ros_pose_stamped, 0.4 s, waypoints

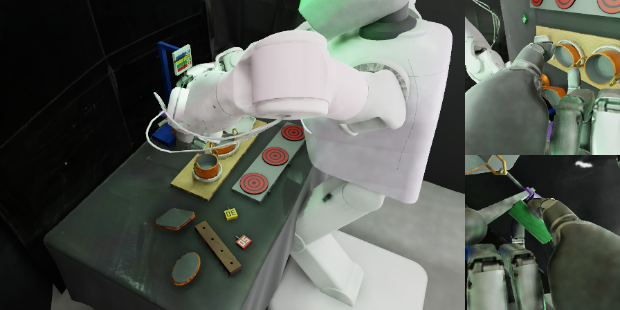R 560 44 199, -1 86 -50, -100 0 0, 16, tips -41 -84 196, -40 -108 195, -24 -79 95, -4 -82 90, 15 -87 80. L 362 210 235, -42 -60 -67, 72 23 -66, 32, tips -47 76 196, -45 117 196, -25 78 98, -4 80 93, 15 85 83. Camera -16 879 870, 32 -66 -68, -90 -43 -2
right_pose: {position: {x: 0.5596, y: 0.0440, z: 0.1988}, orientation: {x: -0.614, y: 0.613, z: 0.354, w: 0.350}}
right_gripper: {position: 0.0162}
right_thumb: {thumb_x: -0.0412, thumb_y: -0.0836, thumb_z: 0.1957}
right_index: {index_x: -0.0402, index_y: -0.1082, index_z: 0.1954}
right_middle: {middle_x: -0.0238, middle_y: -0.0793, middle_z: 0.0953}
right_ring: {ring_x: -0.0040, ring_y: -0.0815, ring_z: 0.0903}
right_little: {little_x: 0.0150, little_y: -0.0870, little_z: 0.0805}
left_pose: {position: {x: 0.3617, y: 0.2104, z: 0.2349}, orientation: {x: -0.471, y: -0.784, z: 0.403, w: 0.029}}
left_gripper: {position: 0.0321}
left_thumb: {thumb_x: -0.0468, thumb_y: 0.0762, thumb_z: 0.1962}
left_index: {index_x: -0.0450, index_y: 0.1170, index_z: 0.1963}
left_middle: {middle_x: -0.0253, middle_y: 0.0783, middle_z: 0.0978}
left_ring: {ring_x: -0.0040, ring_y: 0.0799, ring_z: 0.0932}
left_little: {little_x: 0.0148, little_y: 0.0847, little_z: 0.0829}

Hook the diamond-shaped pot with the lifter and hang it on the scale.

right_pose: {position: {x: 0.5597, y: 0.0436, z: 0.1936}, orientation: {x: -0.616, y: 0.610, z: 0.355, w: 0.349}}
right_gripper: {position: 0.0530}
right_thumb: {thumb_x: -0.0487, thumb_y: -0.0685, thumb_z: 0.2002}
right_index: {index_x: -0.0461, index_y: -0.1258, index_z: 0.1999}
left_pose: {position: {x: 0.3620, y: 0.2104, z: 0.2350}, orientation: {x: -0.470, y: -0.785, z: 0.403, w: 0.028}}
left_gripper: {position: 0.0343}
left_thumb: {thumb_x: -0.0466, thumb_y: 0.0765, thumb_z: 0.1962}
left_index: {index_x: -0.0448, index_y: 0.1166, index_z: 0.1962}
left_middle: {middle_x: -0.0252, middle_y: 0.0782, middle_z: 0.0978}
left_ring: {ring_x: -0.0041, ring_y: 0.0800, ring_z: 0.0931}
